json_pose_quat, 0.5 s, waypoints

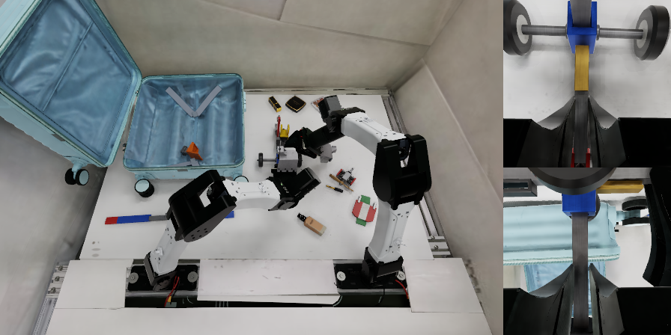R 398 -74 112, 3 70 -71, -100 3 -1, 16. L 321 -61 27, 84 1 -55, 0 -100 0, 14. Camera -115 39 850, 51 0 -86, -1 -100 -1
{"right": {"position": [0.398, -0.074, 0.112], "rotation": [0.274, -0.646, 0.663, 0.261], "gripper": 0.016}, "left": {"position": [0.321, -0.061, 0.027], "rotation": [0.003, -0.880, -0.001, -0.475], "gripper": 0.014}}

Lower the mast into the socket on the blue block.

{"right": {"position": [0.399, -0.076, 0.110], "rotation": [0.273, -0.647, 0.664, 0.255], "gripper": 0.028}, "left": {"position": [0.323, -0.061, 0.027], "rotation": [0.004, -0.880, 0.006, -0.475], "gripper": 0.000}}
